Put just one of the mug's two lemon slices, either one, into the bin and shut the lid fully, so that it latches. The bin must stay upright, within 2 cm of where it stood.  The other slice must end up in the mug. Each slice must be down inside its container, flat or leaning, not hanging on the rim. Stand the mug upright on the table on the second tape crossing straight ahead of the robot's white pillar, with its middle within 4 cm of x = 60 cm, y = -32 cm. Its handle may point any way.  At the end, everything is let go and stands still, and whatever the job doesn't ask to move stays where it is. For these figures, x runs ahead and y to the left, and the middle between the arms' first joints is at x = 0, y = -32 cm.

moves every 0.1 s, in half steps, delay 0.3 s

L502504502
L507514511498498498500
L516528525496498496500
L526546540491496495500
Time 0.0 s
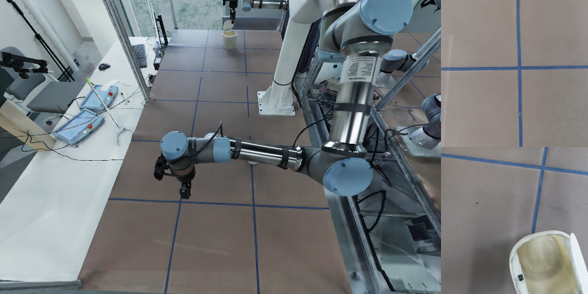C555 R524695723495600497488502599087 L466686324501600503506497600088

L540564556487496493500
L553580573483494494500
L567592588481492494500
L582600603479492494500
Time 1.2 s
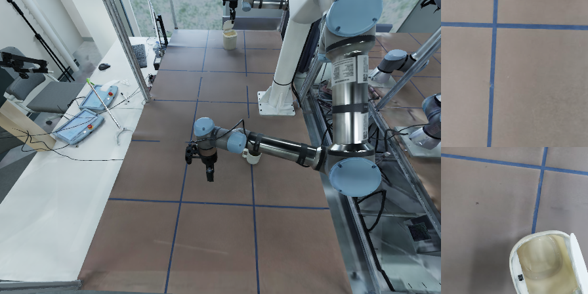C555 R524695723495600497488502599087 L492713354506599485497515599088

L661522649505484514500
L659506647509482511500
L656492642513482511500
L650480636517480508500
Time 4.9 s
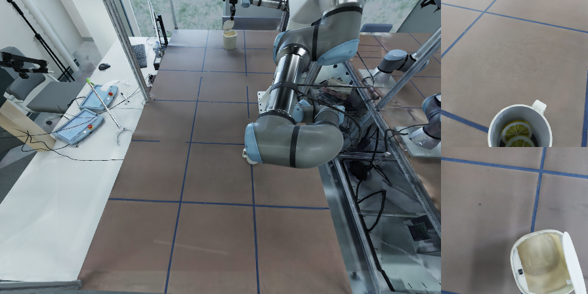C555 R524688723496600497488502599026 L555724400437575479469500595088

L494536503481502558500
L488536501485502552500
L482534500486500544500
L484524500491500531500
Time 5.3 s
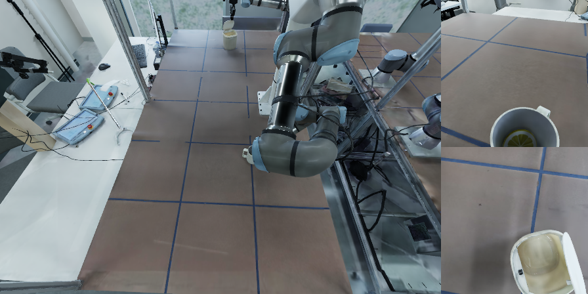C555 R524688723496600497488502599026 L555729399421555474469500595088

L482522498492500523500
L480520496494500519500
L480518496495500515500
L480518496495500513500
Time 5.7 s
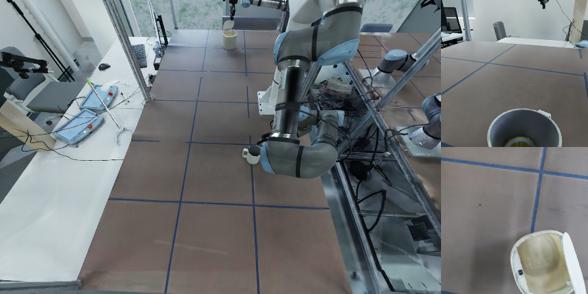C555 R524688723496600497488502599026 L553732399413541472469500595088

L480518496497500510500
L482518496497500510500
L482516496497500510500
L483514496497500508500
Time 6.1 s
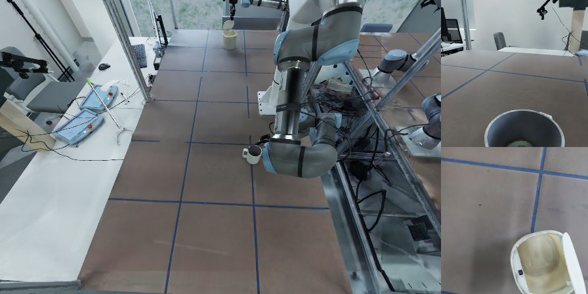C555 R524688723496600497488502599026 L551734398410534471470500595088

L485512495497500508500
L485512495499500506500
L488510497499500506500
L488510497
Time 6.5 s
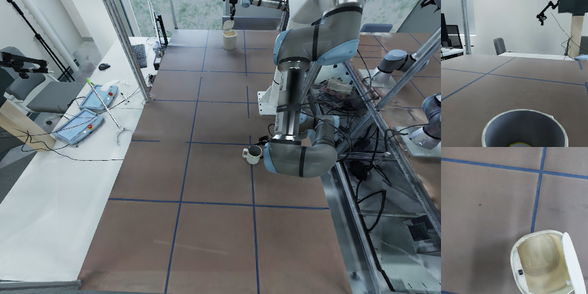C555 R524688723496600497488502599026 L549736398409530471470500595088

L490510497499500506500
L492508499
L492508499
L492506499
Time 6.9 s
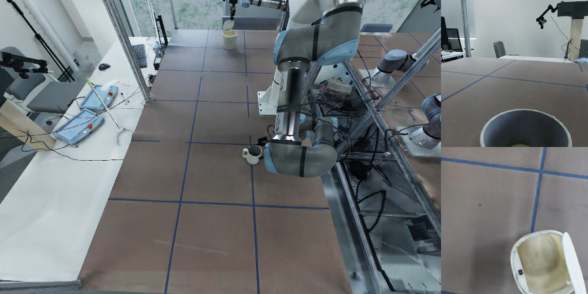C555 R524688723496600497488502599026 L547737397408528471470500595088

L492506499
L494506499
L494506499
L494506499
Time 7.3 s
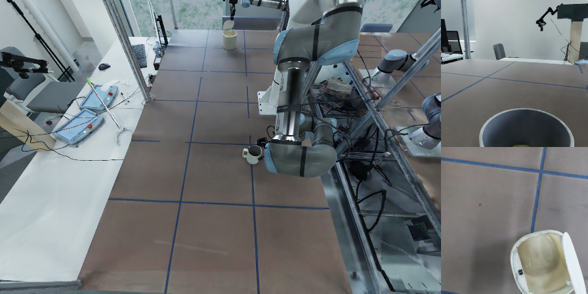C555 R524688723496600497488502599026 L546738397408526471470500595088

L494506499
L492506499
L492506499
L492506499
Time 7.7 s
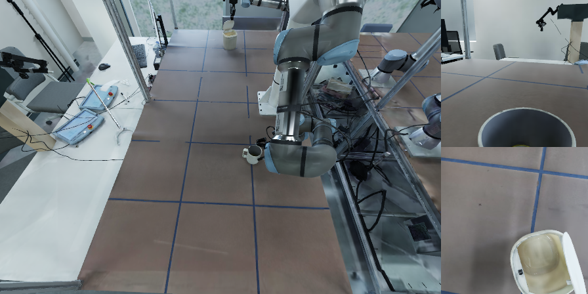C555 R524688723496600497488502599026 L546739397408526471470500595088

L492506497
L494506497
L496504498
L498502498
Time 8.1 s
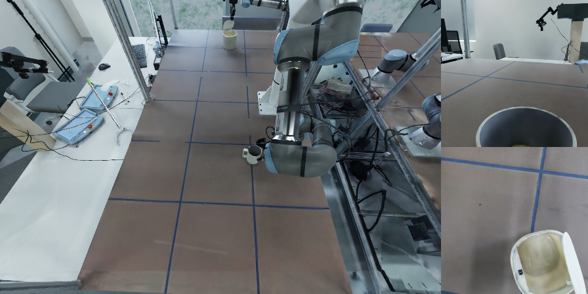C555 R524688723496600497488502599026 L545739397408526471470499595088

hold
hold
L498500498498500500460
L498500498498500500460
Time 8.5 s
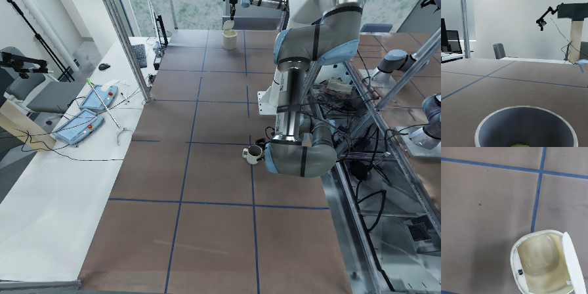C555 R524688723496600497488502599026 L545740396408526471470499595088

L498500500498500500460
hold
L500500500500500500460
L502500502502500500460
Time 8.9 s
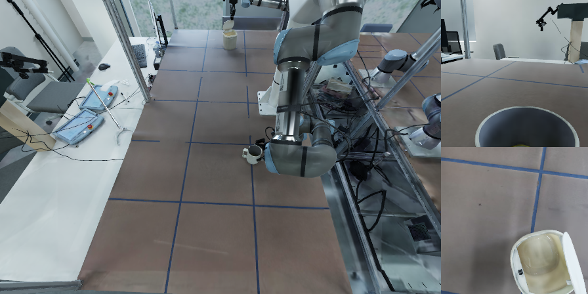C555 R524688723496600497488502599026 L544740396408526471470500595082

L502500502502500500460
hold
hold
hold
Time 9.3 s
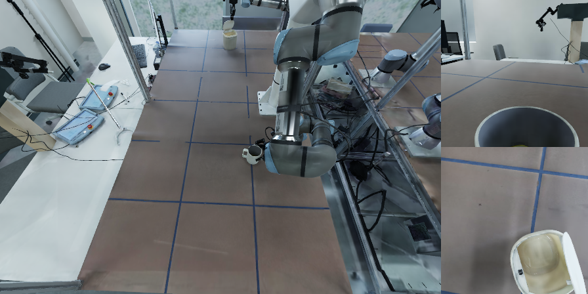C555 R524688723496600497488502599026 L544740396408526471470500595081

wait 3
L498490500
L498478500500498500490
L491474509502492496490
L485472515503486492490
L482476520505484489490
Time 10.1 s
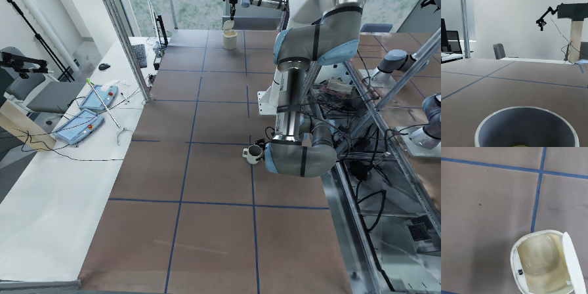C555 R524688723496600497488502599026 L545740397408526471470499595081

L476482524507480489490
L473486529509478487490
L473490531511476487490
L471492535511476485490
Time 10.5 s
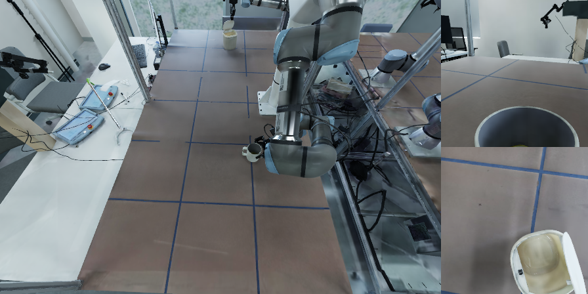C555 R524688723496600497488502599026 L543736399411530467465499594081

L471492537513476485490
L471494537513476485490
L472494539513476485490
L472494539513474487490
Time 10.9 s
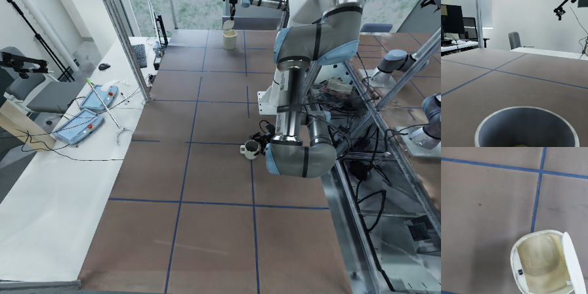C555 R524688723496600497488502599026 L540735402416537460456497590081

L472494539513474487490
L472494539515474487490
L470494539515474487490
L472494539515476487490
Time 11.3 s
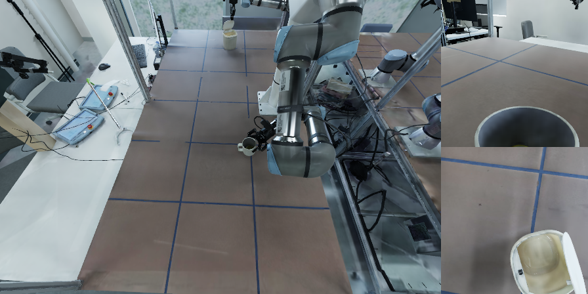C555 R524688723496600497488502599026 L537735407423544454447496585081

L472496539515476487490
L472496539515476489490
L472496539515476489490
L470496539517474488490
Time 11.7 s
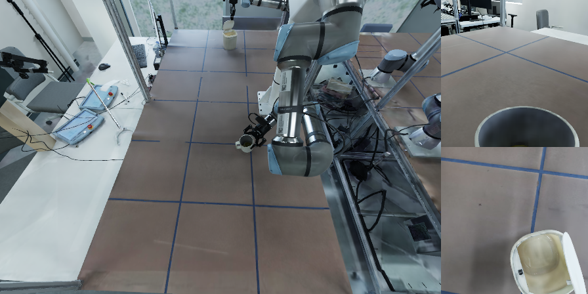C555 R524688723496600497488502599026 L534734412431551449438494578081

L470494539517474488490
L470494539517474488490
L470494539517474490490
L472496541517474490490
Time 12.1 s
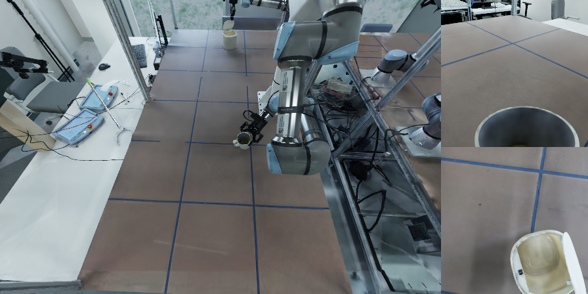C555 R524688723496600497488502599026 L530734416439558446430492571081

L472496539517476490490
L472498539517476492490
L470498539517476492490
L470498539517474492490
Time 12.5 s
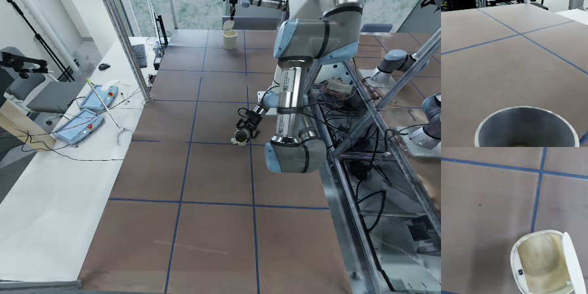C555 R524688723496600497488502599026 L527733421447564444422490562081

L470498539517474492490
L470498539517474492490
L471498537518474494490
L471498537518474494490
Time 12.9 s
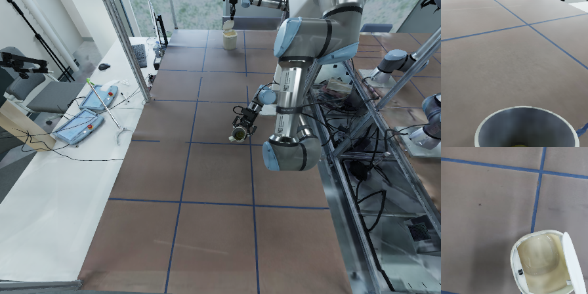C555 R524688723496600497488502599026 L524733426455570444416489553081

L470500539520474494490
L470500539520476496490
L470500539520476496490
L470500539520474496490
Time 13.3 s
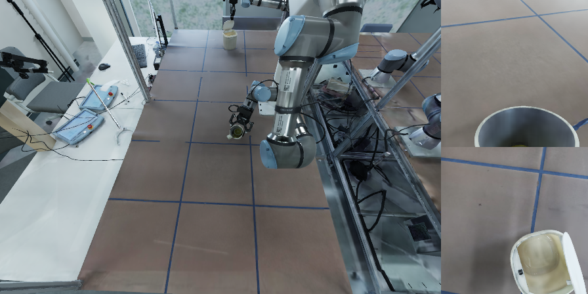C555 R524688723496600497488502599026 L521732431463575445411488543081

L470500539518474496490
L470500539518474496490
L470500539518474498490
L470500539520474498490
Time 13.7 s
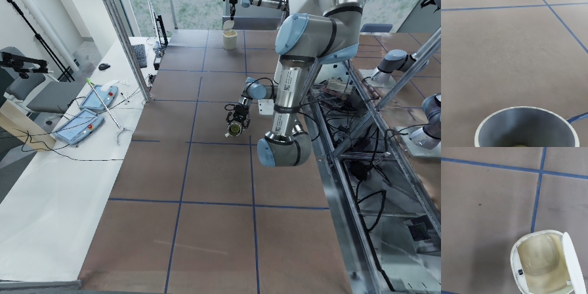C555 R524688723496600497488502599026 L518732435470580449407486533081

L470500539520474498490
L470500539520474500490
L470500539520474500490
L468502539520474500490
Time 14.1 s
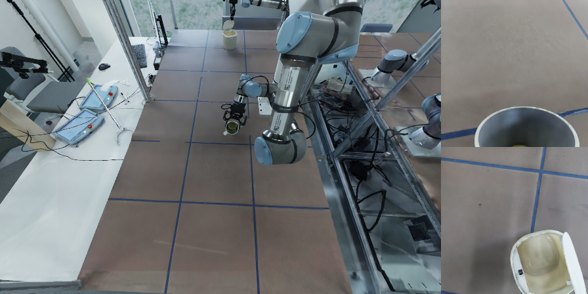C555 R524688723496600497488502599026 L515732440476584452404485523081

L468502539520474500490
L468502539518476500490
L468502539518476502490
L468502539518474502490
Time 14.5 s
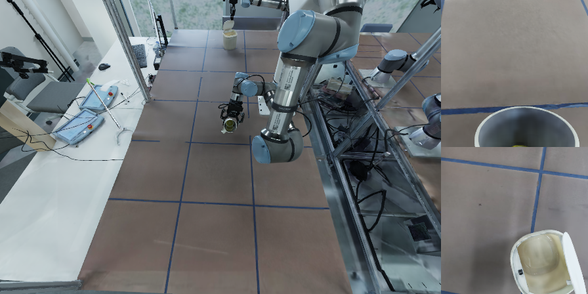C555 R524688723496600497488502599026 L511732445481589457402484510081

L470502539518474504490
L468502539518474504490
L468504539518474504490
L468504539518474504490
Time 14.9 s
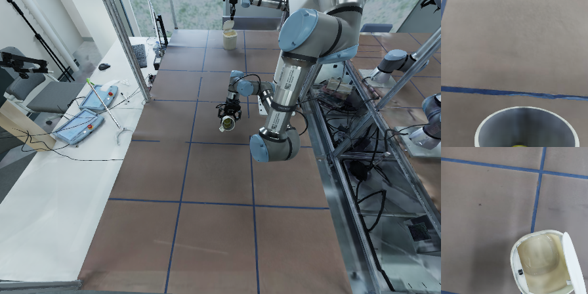C555 R524688723496600497488502599026 L508733450485592463401483498081

L468504539518474504490
L468504539518474504490
L468504539519476506490
L468504539519476506490
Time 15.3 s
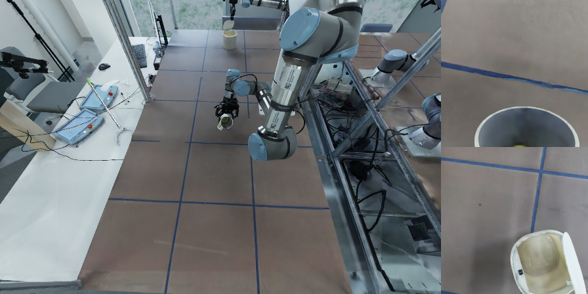C555 R524688723496600497488502599026 L504733455487594469403482486081

L468504539519474506490
L468504539519474508490
L468504539519474508490
L468506539519474508490
